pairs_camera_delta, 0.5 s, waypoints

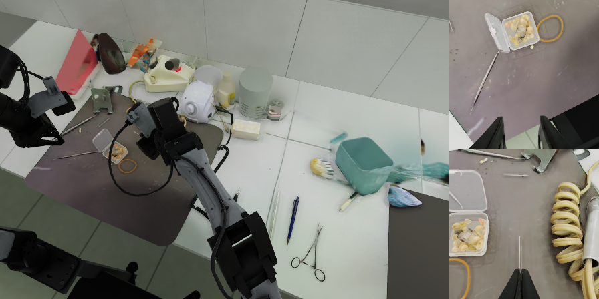R -230 -39 755, -68 -11 73, 55 -73 41, 2. L -394 -30 618, 20 34 92, 64 67 -38, 26. Camera 720, 0 -48 -88

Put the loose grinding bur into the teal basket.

R: position x=-2 y=-22 z=-33 rotation rx=+3.8 ry=-1.8 rz=+1.0 grip=-2
